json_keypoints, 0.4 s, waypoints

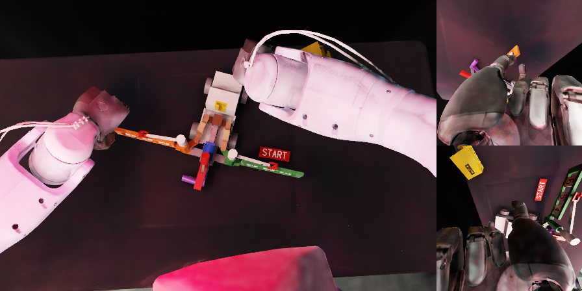R 539 -116 157, 17 -48 -86, -85 -51 12, 71, tips -62 -48 201, -59 -132 203, -28 -75 101, -8 -76 93, 11 -84 84. L 479 227 135, 9 19 -98, 94 -34 2, 16, tips -45 82 193, -44 106 191, -28 79 97, -7 80 91, 12 87 82. Camera 240 24 946, 20 -2 -98, -11 -99 0
{"right": {"points": [518.9, -58.4, 260.8, 577.8, -92.8, 152.1, 500.2, -139.1, 162.8], "thumb": [-61.6, -47.9, 200.9], "index": [-58.5, -132.5, 202.9], "middle": [-28.2, -74.6, 100.9], "ring": [-8.3, -75.7, 92.6], "little": [11.3, -83.9, 83.7]}, "left": {"points": [467.9, 204.7, 251.9, 495.6, 221.2, 135.0, 461.8, 233.4, 134.2], "thumb": [-45.3, 82.5, 192.9], "index": [-43.7, 105.6, 191.1], "middle": [-27.6, 78.8, 96.6], "ring": [-6.9, 80.2, 90.7], "little": [12.4, 86.7, 82.2]}}

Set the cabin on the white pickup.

{"right": {"points": [593.1, -131.8, 189.4, 655.9, -213.3, 111.9, 564.2, -231.8, 113.6], "thumb": [-61.6, -48.0, 200.9], "index": [-58.4, -132.3, 202.9]}, "left": {"points": [468.2, 204.7, 252.1, 496.9, 220.8, 135.1, 460.8, 233.9, 134.3], "thumb": [-45.0, 83.1, 192.6], "index": [-43.5, 105.0, 190.8], "middle": [-27.8, 78.9, 96.4], "ring": [-6.9, 80.1, 90.8]}}
